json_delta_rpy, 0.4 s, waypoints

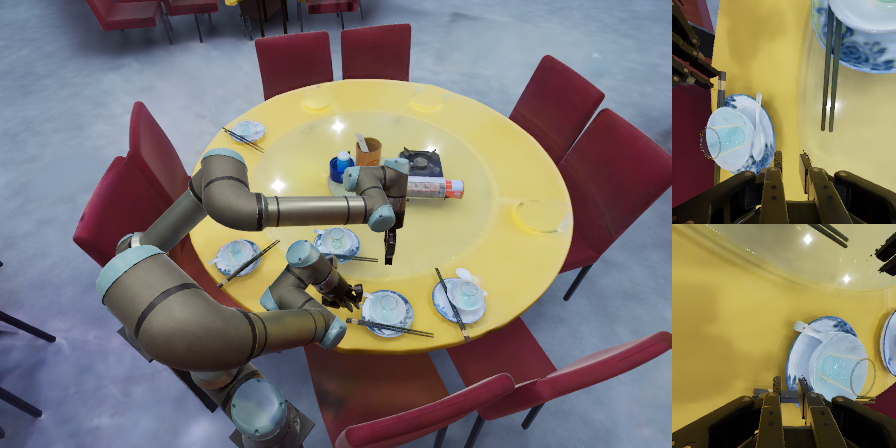R 392 -237 78, 29 -35 -89, 57 -69 45, 19. L 587 -238 101, -42 -26 -87, 74 45 -50, 20. Camera -96 -548 1127, 52 40 -76, 59 -80 -1

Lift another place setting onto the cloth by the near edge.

{"right": {"position": {"x": 16.8, "y": -18.9, "z": -46.7}, "rotation": {"roll": 0.1, "pitch": 0.0, "yaw": -0.1}}, "left": {"position": {"x": -0.2, "y": -0.1, "z": -1.0}, "rotation": {"roll": 0.0, "pitch": 0.1, "yaw": 0.1}}}
